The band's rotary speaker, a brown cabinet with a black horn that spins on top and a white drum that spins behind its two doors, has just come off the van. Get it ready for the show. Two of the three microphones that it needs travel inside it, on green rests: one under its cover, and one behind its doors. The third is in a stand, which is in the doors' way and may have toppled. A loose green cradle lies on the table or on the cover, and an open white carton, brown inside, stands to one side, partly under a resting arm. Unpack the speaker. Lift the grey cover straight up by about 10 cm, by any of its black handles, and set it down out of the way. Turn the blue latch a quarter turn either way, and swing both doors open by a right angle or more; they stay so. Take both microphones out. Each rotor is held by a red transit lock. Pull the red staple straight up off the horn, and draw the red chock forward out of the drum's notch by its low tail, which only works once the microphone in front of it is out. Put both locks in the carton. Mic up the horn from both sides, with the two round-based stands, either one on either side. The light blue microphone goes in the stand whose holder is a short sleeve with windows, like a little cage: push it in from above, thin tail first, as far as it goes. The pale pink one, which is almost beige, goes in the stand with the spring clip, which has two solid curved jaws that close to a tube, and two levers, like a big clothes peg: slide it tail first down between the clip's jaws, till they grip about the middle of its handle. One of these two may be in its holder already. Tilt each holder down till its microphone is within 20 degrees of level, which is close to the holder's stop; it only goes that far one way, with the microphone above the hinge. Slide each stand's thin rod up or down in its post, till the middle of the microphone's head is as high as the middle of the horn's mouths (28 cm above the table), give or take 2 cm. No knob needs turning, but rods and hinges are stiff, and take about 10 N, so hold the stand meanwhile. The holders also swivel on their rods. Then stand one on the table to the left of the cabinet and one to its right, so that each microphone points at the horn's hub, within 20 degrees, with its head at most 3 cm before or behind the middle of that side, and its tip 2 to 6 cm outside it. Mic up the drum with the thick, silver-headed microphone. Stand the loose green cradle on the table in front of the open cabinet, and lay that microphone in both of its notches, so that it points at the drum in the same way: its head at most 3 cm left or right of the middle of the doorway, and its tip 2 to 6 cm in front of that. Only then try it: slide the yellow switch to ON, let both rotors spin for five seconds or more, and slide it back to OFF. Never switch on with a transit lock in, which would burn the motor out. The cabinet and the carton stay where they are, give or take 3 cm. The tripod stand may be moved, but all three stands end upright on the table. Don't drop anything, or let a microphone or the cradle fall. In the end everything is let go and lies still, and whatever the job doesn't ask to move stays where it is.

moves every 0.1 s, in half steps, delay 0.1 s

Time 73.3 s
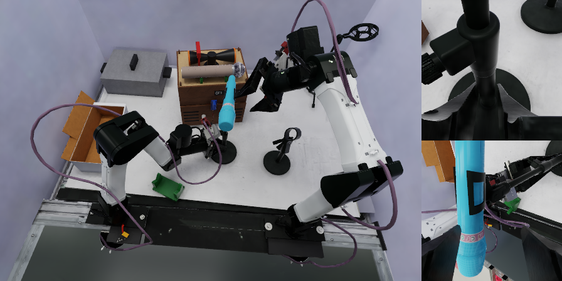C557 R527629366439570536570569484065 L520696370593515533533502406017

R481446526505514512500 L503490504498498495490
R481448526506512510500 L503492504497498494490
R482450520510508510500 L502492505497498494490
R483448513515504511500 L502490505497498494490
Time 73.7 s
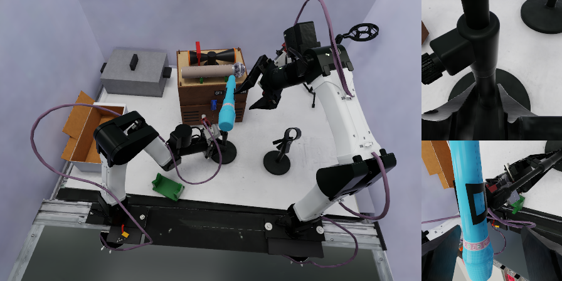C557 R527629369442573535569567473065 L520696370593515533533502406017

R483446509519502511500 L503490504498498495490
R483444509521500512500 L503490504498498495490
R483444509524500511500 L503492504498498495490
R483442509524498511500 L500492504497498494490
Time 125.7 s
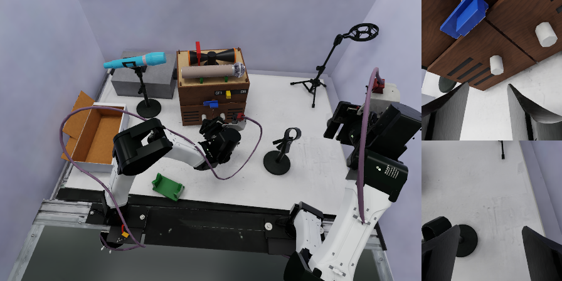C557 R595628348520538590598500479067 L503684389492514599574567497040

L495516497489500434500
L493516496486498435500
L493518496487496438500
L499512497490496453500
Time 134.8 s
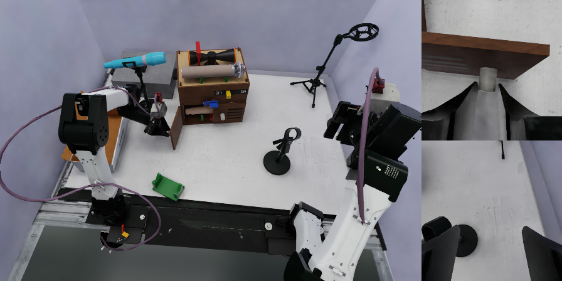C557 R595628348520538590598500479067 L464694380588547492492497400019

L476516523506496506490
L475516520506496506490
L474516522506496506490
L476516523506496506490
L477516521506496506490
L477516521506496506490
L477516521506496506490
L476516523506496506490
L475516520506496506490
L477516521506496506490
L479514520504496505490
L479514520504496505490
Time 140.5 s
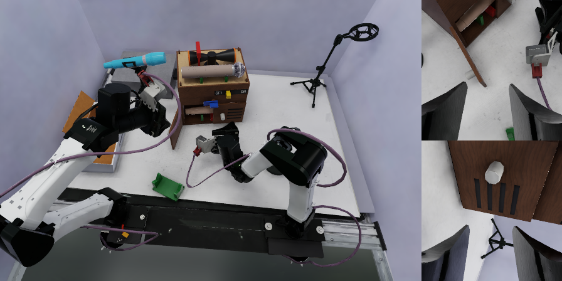C557 R523693388486527595498404526046 L467650365559546567574501433044

R471496511509494496500 L520486493503510495500
R472496509509494496500 L520486493503510495500
R474492509508494498500 L520486493503510495500
R475488507506494501500 L520486493503510495500
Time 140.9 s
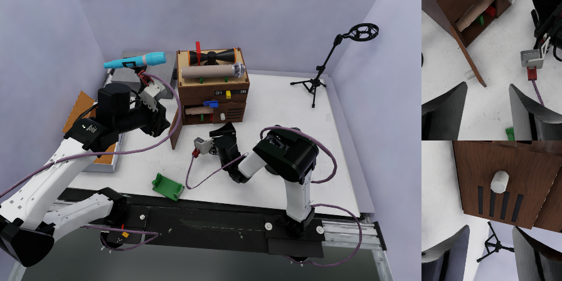C557 R521695389486526596493403525046 L467650365559546567574501433044

R478486506505496503500 L518486492503510495500
R481484505504496505500 L517486494502508497500
R482486504504496505500 L514486496502506497500
R482488504504496505500 L510488499502504497500
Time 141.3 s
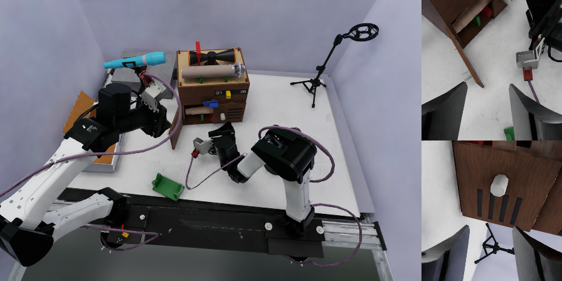C557 R521695389485525596492403524046 L468650364561545565573501432044

R485488503505498503500 L507492499
R485488503505498503500 L507496499
R485488503504498505500 L507496499
R485490503 L507496499
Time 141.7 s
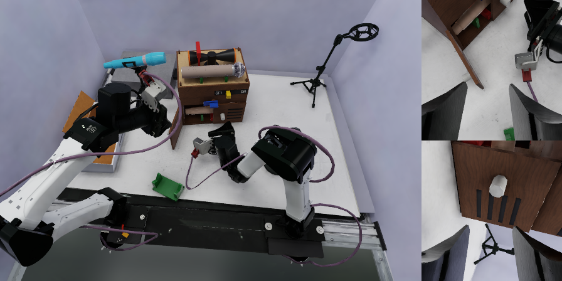C557 R520695389485525596491403524046 L468649364561545565573501431044

R485490503 L507496499
R485490503 L507496499
R485490503 L507496499
R485490503 L506496501
R485490503 L504496500
R487492502 L502496501
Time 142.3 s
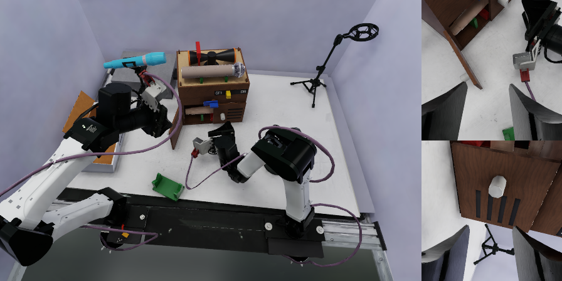C557 R520695389484524596492403523046 L469649364562545564572500431044

R492494502 L501494503
L501494503
L501494503
L501496503
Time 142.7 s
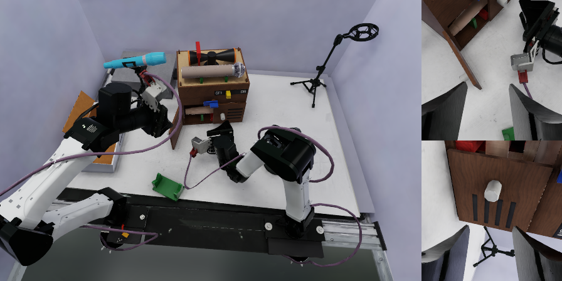C557 R518694390484523596493403522046 L469649364562544564572500430044

L501496503
L501496503
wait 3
R497506517502502501500
R495508536503506502500
R496510553503508504500
R498510561503510504500
R506506554503510504500
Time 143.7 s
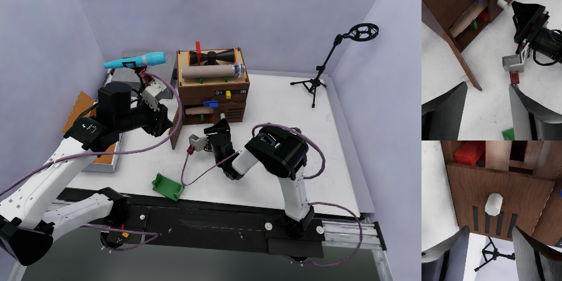C557 R516695394485522596495402521046 L469648364563544565572500430044

R504508546502508501500
R504512534500506500500
R505510532500506500500
R507508525
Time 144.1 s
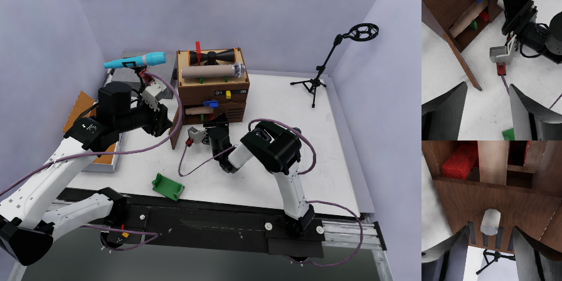C557 R515696401488519597498402519046 L469648364563544565572500430044

R510506515
R510506506
R508504502
R508504502498502499464
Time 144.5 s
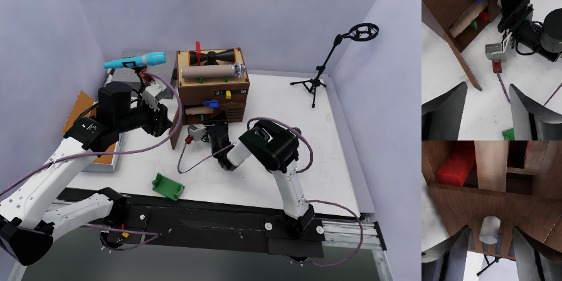C557 R515696404489519598498402519046 L469648364563544565572500430044

R508504502499502497464
R508504502499502497475
R508502502499502497490
R508502502499502497490
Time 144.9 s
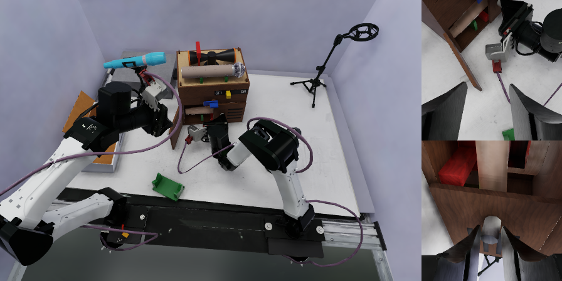C557 R515696403489519598498402519021 L469648364563544565572500430044

R508502502499502497490
R508504502
R510504503
R515504490499500497490
R520504477499496497490
R531504462499492497490
R541504447499490497490
R557504440497490498490
R565504438494490499490
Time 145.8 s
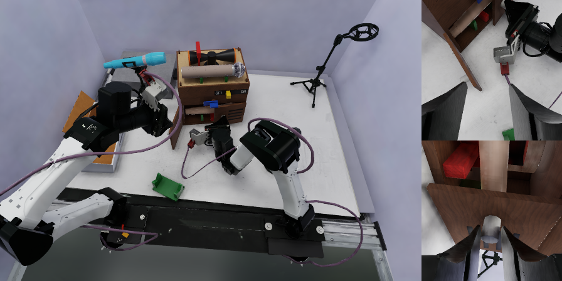C557 R517696400483517597497401517021 L469648364563544565572500430044

R574504443496490500490
R578504452496492500490
R564504467
R565502475496500500490
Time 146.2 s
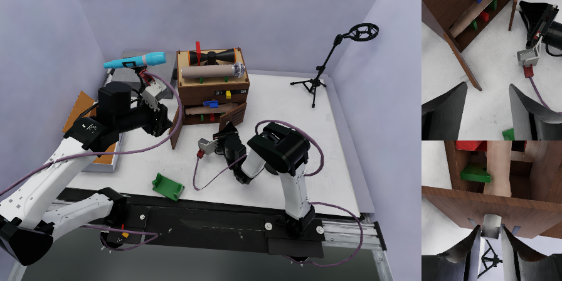C557 R523696392474518595495402517020 L469648364563544565572500430044

R566502480497502498490
R571504480497502498490
R569502484497504498490
R567502487497508498490
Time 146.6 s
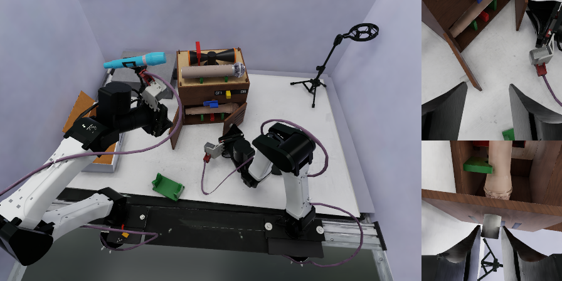C557 R526696389468517593494402516020 L469648364563544565572500430044

R568502490495510497490
R568504493495512497490
R570502494495514497490
R572502495497516498490
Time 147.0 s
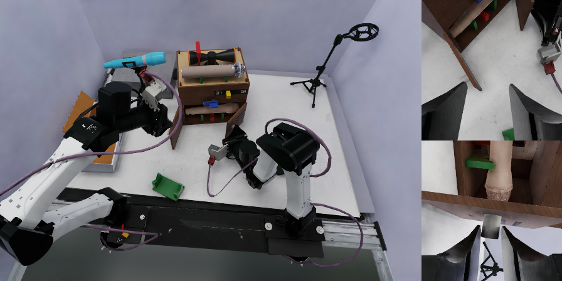C557 R528696388463518591494402517020 L469648364563544565572500430044

R569502495497516498490
R566502496497518496490
R563502499497520496490
R560502499497522496490
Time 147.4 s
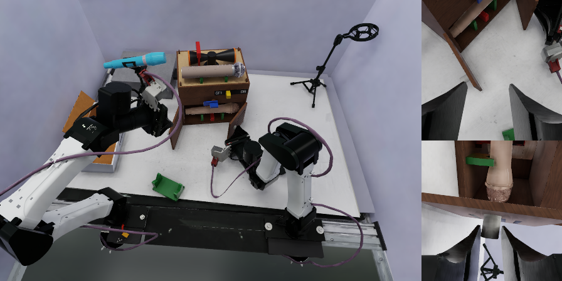C557 R530696388460518590494402516020 L469648364563544565572500430044

R560502499497522496490
R559502501497522496490
R559502501496522495490
R559502501496522495490
R559502501497522496490
R530502501496522495514
R502500501495522497507
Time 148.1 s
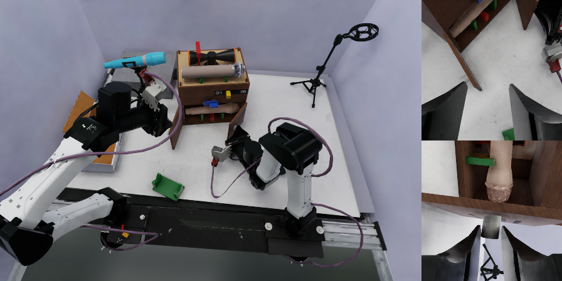C557 R530696388460518590494402516020 L469648364563544565572500430044

R502500501497522498521
R496496500497514501512
R506498497497510501511
R517504498496510500500
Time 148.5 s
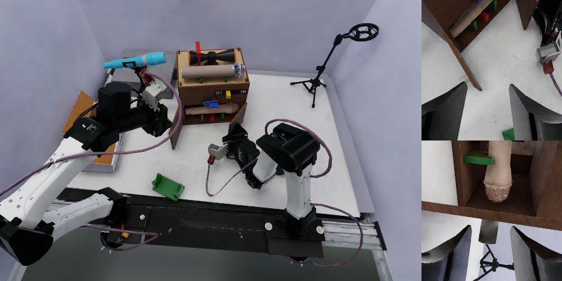C557 R529696388467518593494402517041 L469648364563544565572500430044

R513502498496508500500
R510500499497506501500
R508500498497506501500 L514510508501502498500
R508498498 L531520515
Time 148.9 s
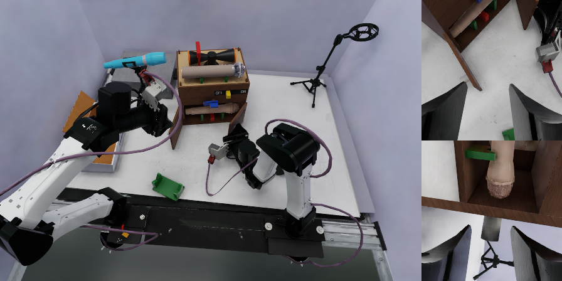C557 R530696388469519593493402517042 L470648364563544565572500430044

R513496482497508501500 L552536527500504496489
R516492468496512503500 L565550535498504495489
R519490458496514503500 L560562536496502495491
R528484442492516507500 L561562539498500495490
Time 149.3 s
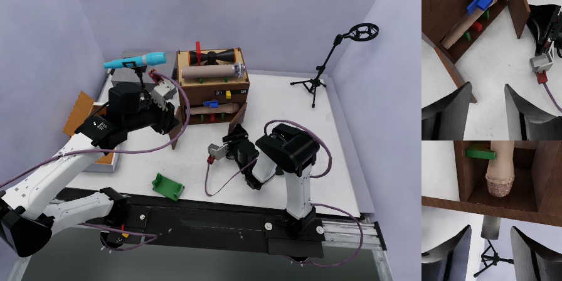C557 R530696387470518594494402517042 L477651367566542562569499428033

R537480431487518511500 L562556540501500494490
R540480424484520516500 L569546541506500490493
R535490442486518513500 L549534532505500491500
R537502447479516513500 L548540529502500492491
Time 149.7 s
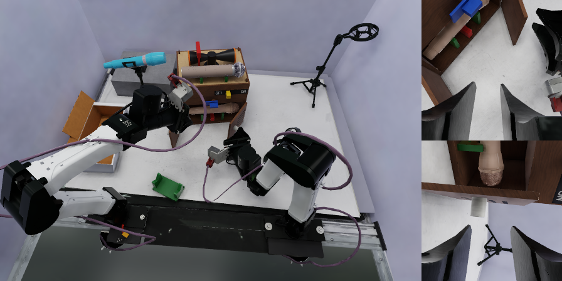C557 R531690379473517595502402518042 L488660373568542560567497426024

R538512448474514513500 L550540530502500492491
R540508438471512516500 L565548535502502492493
R532510447477510512500 L548544525
R532520447473510512500 L547540527501502494493
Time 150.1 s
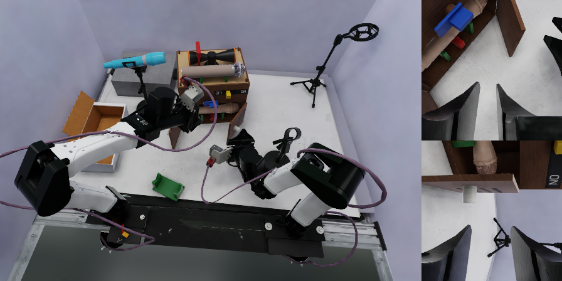C557 R532685374474519595512403523042 L495665377570541559566495425015

R536534444467510509500 L552530529505502491493
R536528436465510513500 L565538535506502490495
R534522448474510509500 L552530527504502493500
R535524446471510511500 L551518531506500490500
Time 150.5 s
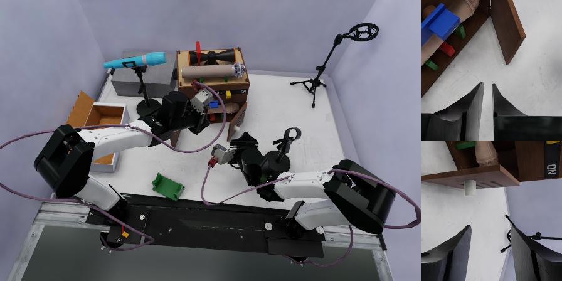C557 R533680367472523593525408530042 L504675381571542556565493424006

R535528442466510511500 L556504539510500487500
R532520443468510512500 L558502540510500487500
R529498436469510522500 L556520536507502492494
R529494432466512524500 L549524535504500493494
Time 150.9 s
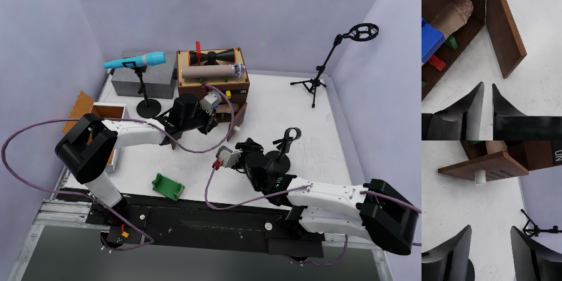C557 R535680361471530591533414539042 L511680385573540556564492423006

R532494424462512527500 L550524537507500492500
R535490418458514529500 L551526536507498492500
R540496417457516528500 L556520515506498494500
R541502415456516526500 L563508499506498494500
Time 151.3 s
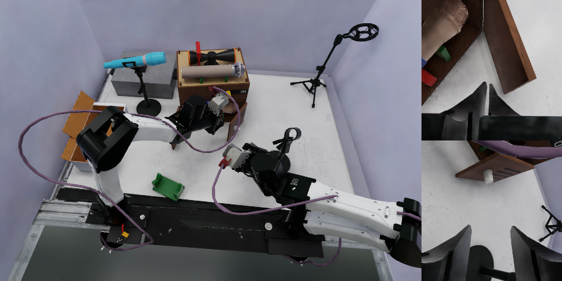C557 R534673351465534587548427548042 L518687390573539556563491423000

R543506423459516523500 L569492484506498494500
R544506431464516519500 L571484476506498494500
R542514455474516509500 L569486479505496496500
R537518475482514499500 L571490480502496497500
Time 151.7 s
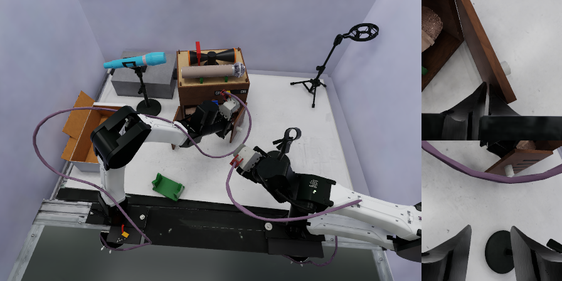C557 R536668339459543580561448559042 L529689387574538555562492422000

R533520491490514494500 L574494487
R529514498495512493500 L571496492
R523508499498510495500 L546502496
R522506501498508495500 L537504500
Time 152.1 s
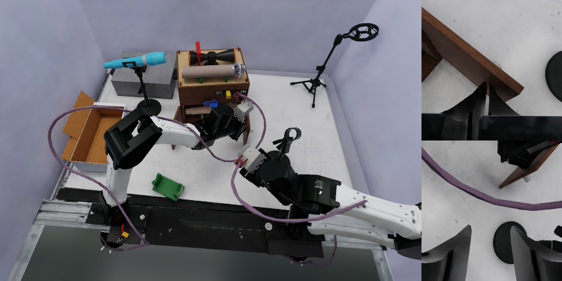C557 R538669336460547579564453560042 L541687385575535556562492422000

R520504502500508496500 L531508502
R520504502500506496500 L536506505
R518504501500506496500 L531508502
R520504502500506496500 L524508502
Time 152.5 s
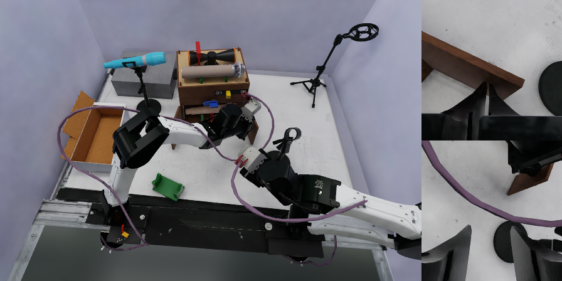C557 R538669336460547579564453560042 L546687386575535557563491422000

R518504501501506494500 L518508501
R520504502501506494500 L518508501
R518504501500506496500 L519508499
R520504502500506496500 L519508499
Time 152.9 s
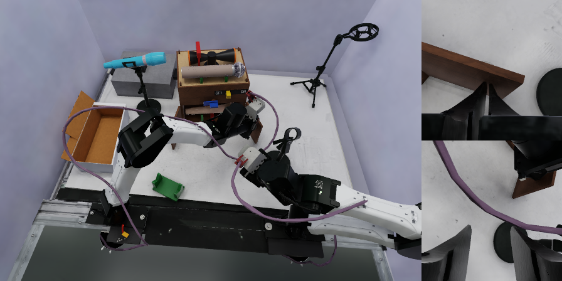C557 R538669336460547579564453560042 L550687387575535557563491423000

R520504502500506496500 L519508499
R520504502501506494500 L513508498
R518504501501506494500 L507510495
R518504501501506494500 L503510495
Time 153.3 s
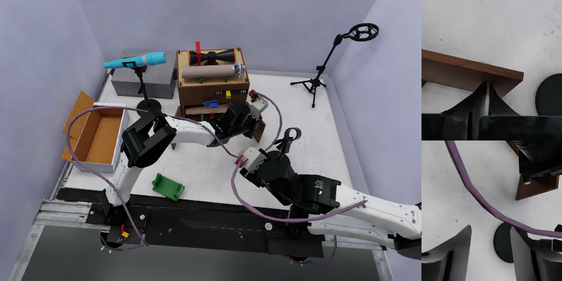C557 R538669336460547579564453560042 L552687388574535557563492423000

R520504502500506496500 L503510495
R520504502500506496500 L503510495
R520504502501506494500 L503508495
R518504501501506494500 L501508494
R518504501501506494500 L501510494
R520504502500506496500 L501510494
R520504502500506496500 L501510494
R520504502501506494500 L501510494
R518504501501506494500 L501508494
R518504501501506494500 L500508496
R520504502500506496500 L499508497
R520504502500506496500 L497506501
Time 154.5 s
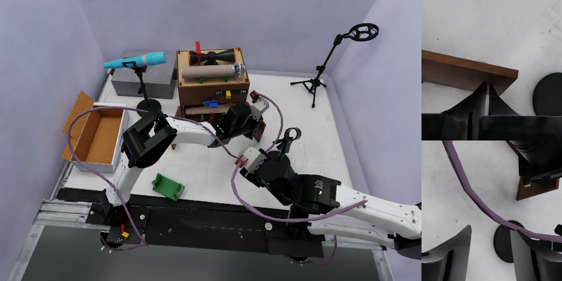C557 R538669336460547579564453560042 L553687387575535557563491423000

R520504502501506494500 L497506501
R518504501501506494500 L497506501
R518504501501506494500 L499504502
R520504502500506496500
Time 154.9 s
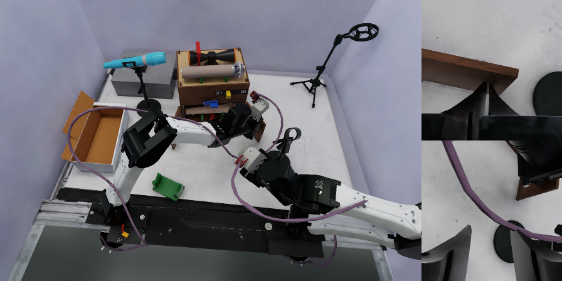C557 R538669336460547579564453560042 L553688387574536556563491423000

R520504502500506496500
R520504502501506494500
R518504501501506494500
R518504501501506494500
R520504502500506496500
R520504502500506496500
R520504502501506494500 L483490490
R518504501501506494500 L468478480
R518504501501506494500 L445466467
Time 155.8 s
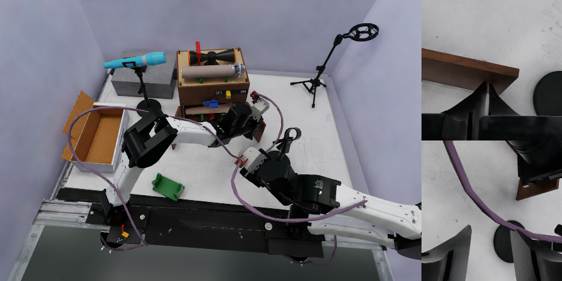C557 R538669336460547579564453560042 L553688387574537556563491423000

R520504502500506496500 L427448454
R520504502501506494500 L439434461
R520504502501506494500 L439424470501500494500
R518504501501506494500 L431432475
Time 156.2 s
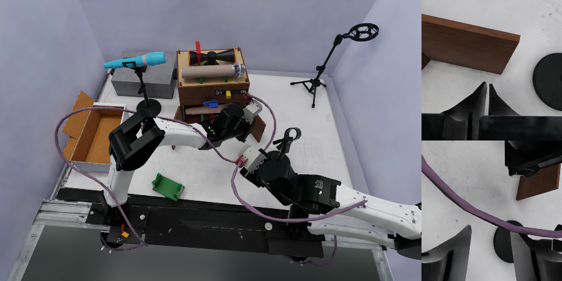C557 R538669336460547579564453560042 L545684382574538556563492423000

R520504502500506496500 L419452473494500503500
R520504502500506496500 L410454477490500506500
R520504502501506494500 L406450488488500505500
R518504501501506494500 L399454491487502507500
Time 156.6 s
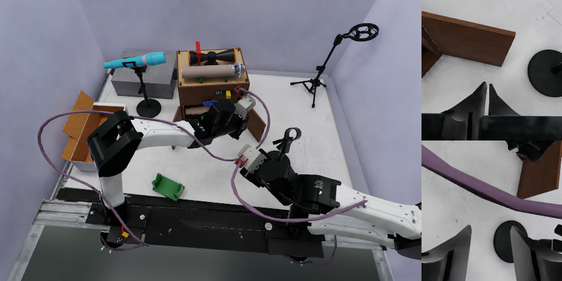C557 R538669336460547579564453560042 L537674378574537557564491423000

R518504501501506494500 L416474490486504508500
R520504502500506496500 L420480483485506510500
R520504502500506496500 L420484480482506511500
R520504502501506494500 L409478478482506511500
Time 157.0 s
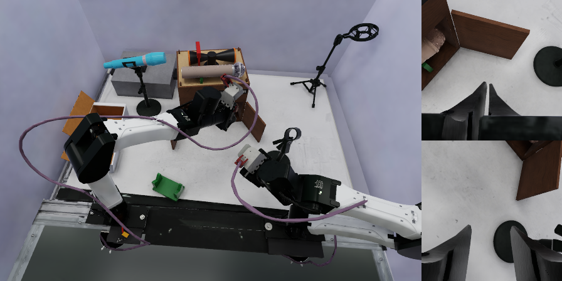C557 R538669336460547579564453560042 L526666380572540556565488425000

R518504501501506494500 L423474482487506507500
R518504501501506494500 L423464482488506505500
R520504502500506496500 L425464478487508507500
R520504502500506496500 L417458481486508508500
